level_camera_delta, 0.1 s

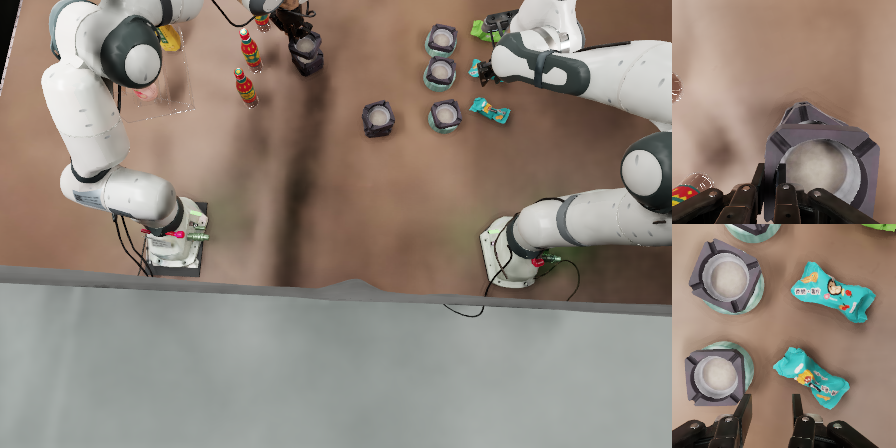R 450 1028 607, 0 100 0, 98 0 19, 36. L -131 1086 784, 0 100 1, 93 0 -38, 12. Camera 1210, 0 98 18, 100 0 0

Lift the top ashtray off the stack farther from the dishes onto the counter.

R500500500500500500499 L497497496499501500488
